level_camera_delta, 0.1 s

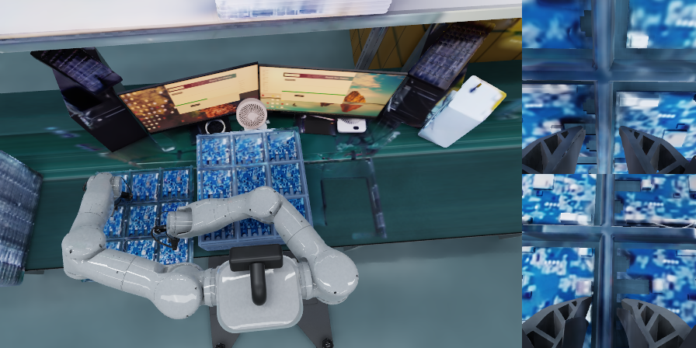R -379 1240 180, -42 91 -3, -7 0 100, 26. L -643 1239 312, -31 95 -2, 7 1 -100, 27. Camera 1266, -1 94 34, 100 1 0

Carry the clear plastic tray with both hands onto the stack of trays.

R500500500500500500496 L500500500500500500496
